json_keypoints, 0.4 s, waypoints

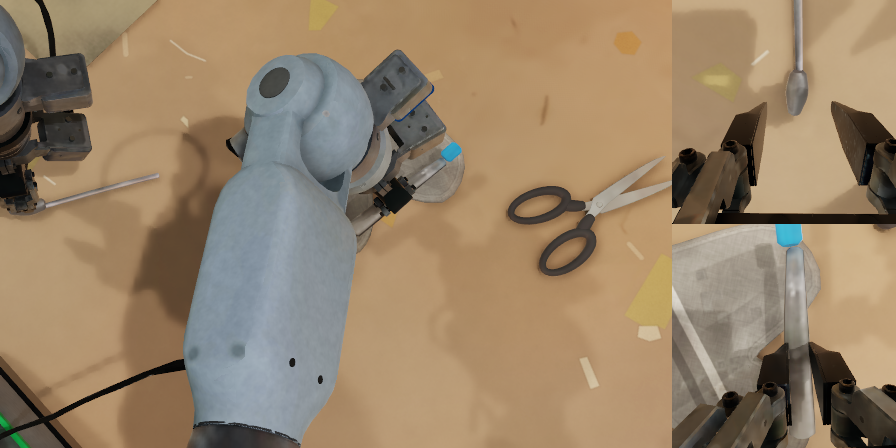R 456 -32 53, 28 -14 -95, -15 -98 10, 14. L 177 254 60, -14 9 -99, -51 -86 0, 42. Camera 194 -197 960, 20 20 -96, 70 -71 0
{"right": {"points": [422.3, -15.9, 167.6, 458.4, -15.5, 51.8, 453.1, -48.9, 55.1]}, "left": {"points": [194.5, 243.5, 177.8, 161.5, 227.4, 59.5, 192.8, 280.6, 59.6]}}

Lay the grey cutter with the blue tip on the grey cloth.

{"right": {"points": [446.4, -21.9, 157.6, 467.7, -13.6, 39.4, 466.3, -33.6, 39.4]}, "left": {"points": [194.1, 244.4, 178.1, 161.5, 227.4, 59.7, 192.9, 281.4, 59.8]}}
